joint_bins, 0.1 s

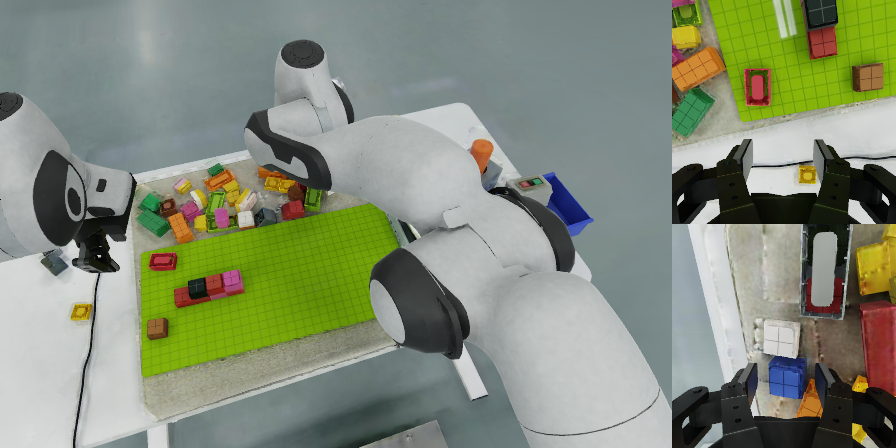R joints 9 65 1 -53 -1 135 60, 844 -97 87, 29 6 -96, -96 9 -28, 47. L joints -3 18 4 -115 -1 137 59, 619 262 174, 7 1 -100, -97 22 -6, 49. Camera 150 0 809, 54 -15 -82, -27 -96 0

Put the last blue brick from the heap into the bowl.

128 129 128 129 128 128 128 141 128 128 128 128 128 128 128 149
